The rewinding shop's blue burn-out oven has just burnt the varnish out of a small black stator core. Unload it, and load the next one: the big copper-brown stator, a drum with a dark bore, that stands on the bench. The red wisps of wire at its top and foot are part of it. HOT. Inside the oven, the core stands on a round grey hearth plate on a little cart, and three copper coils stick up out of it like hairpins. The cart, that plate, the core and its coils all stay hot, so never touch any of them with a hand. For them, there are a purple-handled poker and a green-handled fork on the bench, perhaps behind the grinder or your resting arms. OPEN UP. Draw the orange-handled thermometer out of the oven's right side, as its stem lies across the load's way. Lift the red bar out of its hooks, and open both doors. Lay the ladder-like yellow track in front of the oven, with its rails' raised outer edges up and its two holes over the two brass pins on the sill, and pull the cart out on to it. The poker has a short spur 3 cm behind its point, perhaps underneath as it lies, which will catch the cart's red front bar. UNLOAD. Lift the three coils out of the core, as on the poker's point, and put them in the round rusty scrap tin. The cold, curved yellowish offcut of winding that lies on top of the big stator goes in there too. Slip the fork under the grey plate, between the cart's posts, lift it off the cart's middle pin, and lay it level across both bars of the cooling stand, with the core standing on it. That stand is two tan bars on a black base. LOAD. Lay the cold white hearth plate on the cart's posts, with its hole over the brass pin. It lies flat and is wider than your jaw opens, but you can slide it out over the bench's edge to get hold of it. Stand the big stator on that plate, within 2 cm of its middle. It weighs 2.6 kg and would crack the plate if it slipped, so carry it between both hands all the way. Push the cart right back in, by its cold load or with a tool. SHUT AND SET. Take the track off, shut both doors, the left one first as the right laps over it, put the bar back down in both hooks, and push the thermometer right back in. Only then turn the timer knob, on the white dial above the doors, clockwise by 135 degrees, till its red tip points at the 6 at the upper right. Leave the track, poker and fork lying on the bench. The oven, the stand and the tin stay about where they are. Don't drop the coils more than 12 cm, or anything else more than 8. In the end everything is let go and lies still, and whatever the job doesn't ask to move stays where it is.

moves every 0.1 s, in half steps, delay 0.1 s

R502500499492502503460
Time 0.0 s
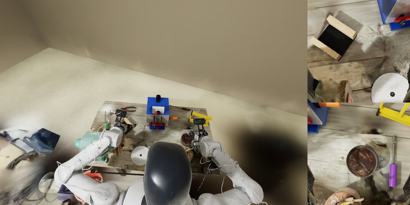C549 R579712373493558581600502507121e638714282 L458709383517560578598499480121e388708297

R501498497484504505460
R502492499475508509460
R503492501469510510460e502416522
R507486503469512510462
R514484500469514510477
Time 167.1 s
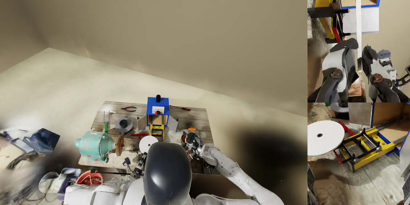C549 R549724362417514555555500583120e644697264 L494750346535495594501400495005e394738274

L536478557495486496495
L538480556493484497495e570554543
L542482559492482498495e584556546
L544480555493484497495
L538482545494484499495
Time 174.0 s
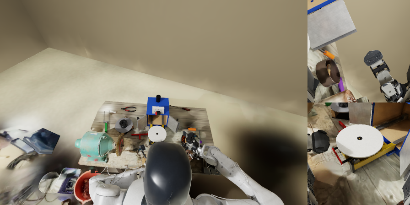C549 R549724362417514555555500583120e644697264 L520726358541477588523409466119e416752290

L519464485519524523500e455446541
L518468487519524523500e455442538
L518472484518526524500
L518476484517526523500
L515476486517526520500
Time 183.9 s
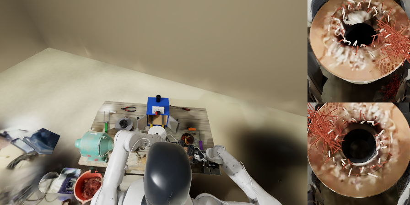C549 R572760342434572521530500595103e644700259 L568761343588543480478500402098e469669330

hold
hold
hold
hold
R498498501501500502490 L506494501
R494494502 L509490499501498497490
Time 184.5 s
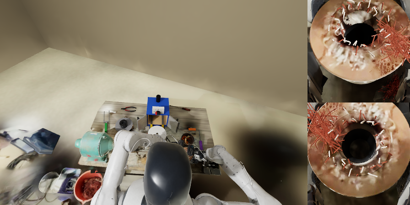C549 R572760342435573521530500595103e644700259 L568761343588543480478500402098e469670330

R491490501500500504490 L512486500500498496490
R489488502 L515482498500500493490
R485482502502500506490 L518476498499500491490e487504506
R483476503503500508490 L521468496499500491490e486502504
R485464502503500508490 L519456497499500491490
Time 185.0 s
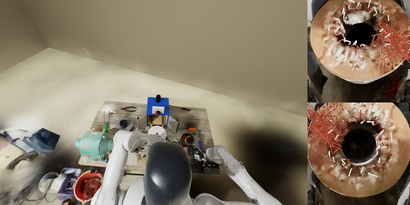C549 R572760341435573521530500595103e644700259 L568760343588543481479500402098e468669330

R485452502503498508490 L519444497499500491490
R484444505505498508490 L519436500500500493490
R484442505505498508490 L519436500500500493490
R483456503504498507490 L521450499499500491490
R483470503504498507490 L519464497499500491490
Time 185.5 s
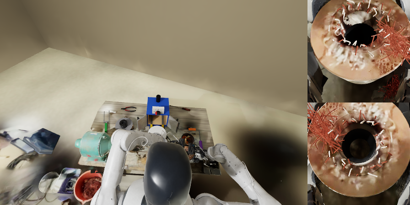C549 R572754341434573520530501595103e644700258 L568754343588543481479500402097e466666329

R482478502504500507490 L518472495499500491490
R482478502504500507490 L519472497499500491490
R483478503504498507490 L519472497499500491490
R483476503504498507490 L519470497499500491490
R483476503504498507490 L519470497499500491490
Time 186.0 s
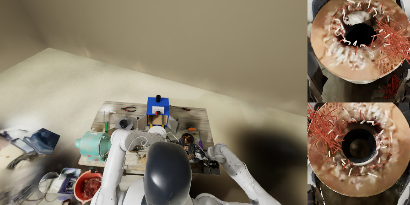C549 R572754341435573521530500595103e644699259 L568754343588543481479500402097e465665329

R483478503504498507490 L519470497499500491490
R478460507504498507490 L514454503499500491490
R474444512504498507490 L509438506499500491490
R456438528504496507490 L491432523500496493490
R439444538504492507490 L474438533500494493490
R448456530504494507490 L483450525499496491490
R447460529503494508490 L483454525499496491490
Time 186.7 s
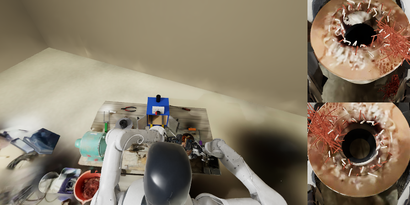C549 R567746346434573519528500596103e643691266 L562746348588544483481500402097e460660327

R436456538503492508490 L473450532499494491490
R445456533504494507490 L480452529502496492490
R444458531503494508490e481474545 L482452528502496492490
R434454537504492510490 L471450533501494490490
R442456532504494510490 L479452527502496492490
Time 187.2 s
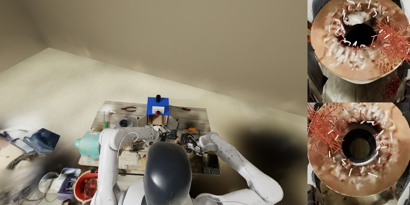C549 R557742354434573516524500597103e638681278 L552742356589543487485500401097e453657326

R441458530503494508490 L479454527500494493490
R434454537503492508490 L472452534500492493490
R442456532504492510490 L480454529502494492490
R439458531504492510490 L479456530502494492490
R429458538504492510490 L469454536502494492490
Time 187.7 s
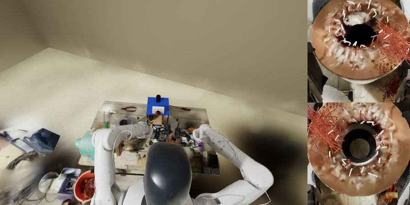C549 R547737362433573513518500598102e630675291 L542737363590543492491500400097e446654324

R437458531504492510490 L477456531502494492490
R438460532504492510490e467500545 L478458533501494490490
R427462539502490511490e458504553 L470460538501492490490
R435464532502492511490 L478464533504494491490
R434466530502494511490 L478466533504494491490
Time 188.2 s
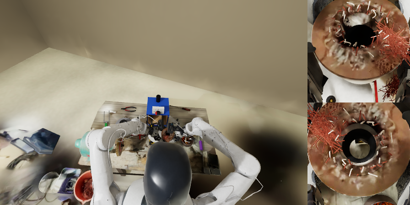C549 R536735370432573508512500599102e621673302 L531734371590543497497500400097e439654323

R425466538502492511490 L469468541502492492490
R432468531502492511490 L477468536502494492490
R432470531502492511490e459516540 L477470536502494492490
R423470535502490511490e449524546 L469472541502492492490
R430470528502492511490 L478472533502494492490
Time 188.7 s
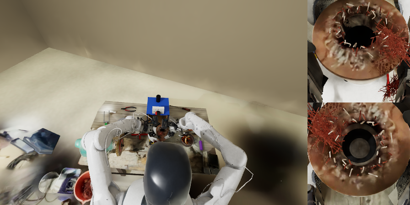C549 R525734379432573504506500600102e611675312 L520734379590543502502500400097e435655323

R439474520500494512490 L488476526504494491490
R441478519500494512490 L488480526502494489490
R448486511500496512490 L496490519502498492490
R462492503500498512490 L509496511502500492490
R470488498500498512490e502524506 L518492505502500492490
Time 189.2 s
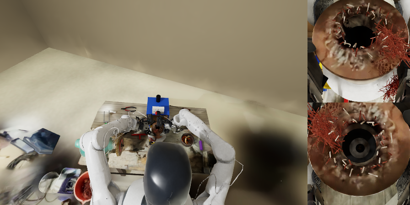C549 R518737384432573502503500600102e602679318 L513737385590543506506500400096e431658324

R470482498500498512490e505522504 L519484504502500492490
R476478499502498511490 L518482505502500492490
R480484498501498509490 L514488503503500493490
R481484496501498509490 L514486500
R484488494500500507490 L512490500501500497490
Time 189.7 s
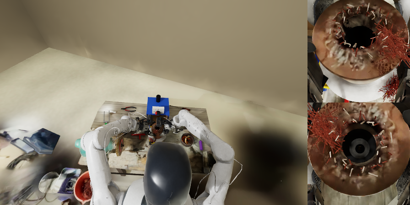C549 R518739385432573502502499600102e603682319 L513739385590543506507501400096e431660325

R487492494 L509494499
R490496495498498504490 L506498498
R492498495 L504502500499500498490
R495502496498500501490e504514502 L502506499
R500506496e506516501 L501510497499500503490
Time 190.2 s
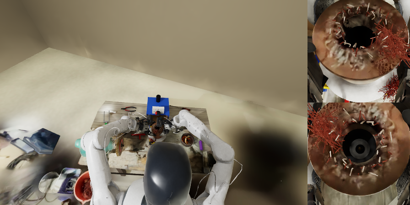C549 R518739385431573502503499600102e603683319 L513739385590542507507501400096e431660325

R497506495 L501508497
R497506495 L501508497
R497506495 L501508497
R497506495 L501508497
R497506495 L501508497
R497506495 L501508497
R497506495 L501508497
R497506495 L501508497
R497506495499498498519 L501508497498500501524
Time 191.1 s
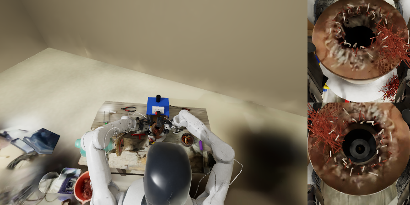C549 R518739385431572503503499600102e604684319 L513739386590542507507501400096e431660325

R497506495499498498519 L501508497498500501524
R497504495498500501516 L501506497498500501521
L501500497500500500505
L502500499
hold
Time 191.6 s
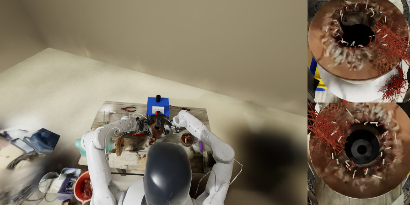C549 R517740384431573502503500600119e604684319 L513740385590543506507500400119e431660325

hold
R519482500 L480490498
R536462501 L460480497
R550446501502502499460 L444462498499494503460
R552442500503502501460 L443448496499490506460
R534462486505508504460e547500470 L451436498498484508460
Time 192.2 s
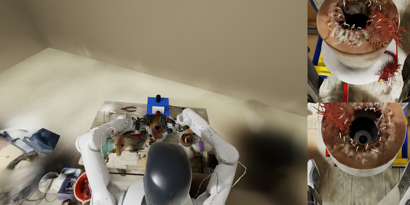C549 R524733384431572502503501600098e608682316 L505735384589545508509500400098e427656321

R516484473504514507460e557514464 L460434500498480511460
R502494466503510508460 L468444499498482511460
R499496465504514510460 L459458510497482514460
R497496462506520513462 L446466520495480515460
R499498461506520513475 L446470523497482514468
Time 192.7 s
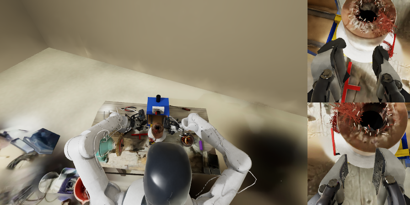C549 R528729378427567514517498599026e620683308 L493723386582554521526498403024e426643309

R494500468507518512490 L444484531497482514484
R491502478509520514500 L439494538497480514500e499494491
R490504480506518513500 L441500537497482514500e492500495
R490508480506520513500 L445502540498482511500
R488510484507522515500 L444508542496480512500
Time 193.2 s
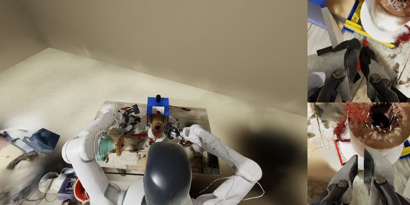C549 R526730372424557533536494593007e629687298 L479721394570564531542499409000e428640305

R488512481506518513500 L448512538496482512500
R485514481507522515500 L454510532496486512500e494508509
R482516483508526516500 L457510529496486509500e486512509
R485516481504514510500e507528493 L476502522499490503500
R483516485505516511500e503530501 L493502507
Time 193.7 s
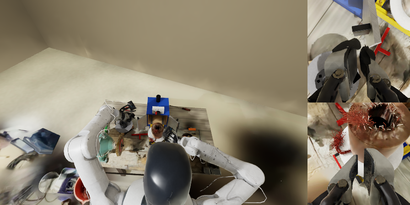C549 R522732369427544553556494583007e633692294 L467723403559571538554500416000e428641307

R480512491511528517500
R479516482505514511500 Le477508498
R478518483501508509500 Le472510497
R483512499505516511500
R477514491504512510500
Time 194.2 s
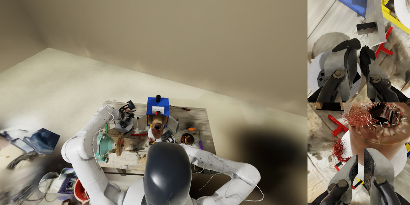C549 R519734369434532568571496571007e632698296 L466723403558572539555501417000e425642307

R480514491503508508500
R488508496502504503500
R488508496500504504500 Le478510499
R487506499502508506500 Le475512497
R483508496503508508500 L503498501
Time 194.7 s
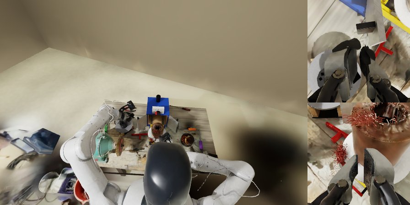C549 R516737368438526574576499564007e630702300 L466724403558572539555501417000e423643307

R486506497503506505500
R491506496
R493500497
R496498498
hold
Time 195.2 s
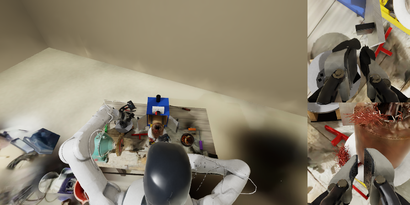C549 R514738368440524577579500561007e627704303 L466723403558572539555500417000e422644307

hold
Re495472508
Re488444515
Re485430517
Re479428516
Re476428515
Re473430513
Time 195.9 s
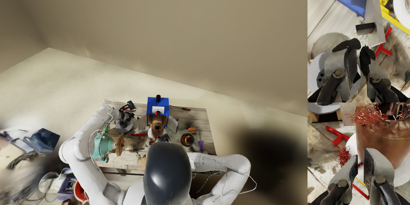C549 R514738368440523577579501561007e624692306 L466723403558572539555500417000e422644307

Re475444509
hold
hold
hold
hold
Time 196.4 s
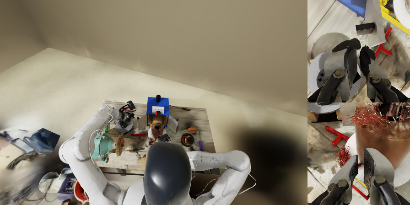C549 R514738368440523577579500562007e620683308 L466723403558572539555500417000e422644307

R500500512502502503500
R501500523503504505500
R503502531504504502500
R501500532504504502500
R500498538505508504500
R503498546508510505500
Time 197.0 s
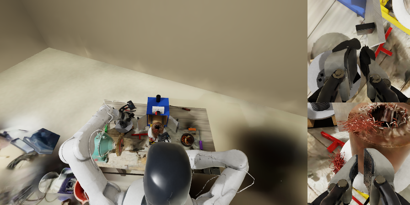C549 R514738373442520579581501559007e618685310 L466723403558572539555500417000e422644307

R503500553509510506500
R503500557509510506500
R504500559508510505500
R504500559508510505500
R502500560510512505500
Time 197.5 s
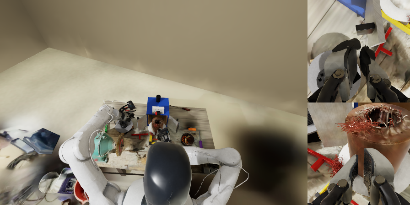C549 R514737386447511584585501553007e614690314 L466723403558572539555500417000e422644307

R502502560509514504500
R502502556507516503500
R503500553507518503500
R503500550507518503500
R502502548507518503500e461514520
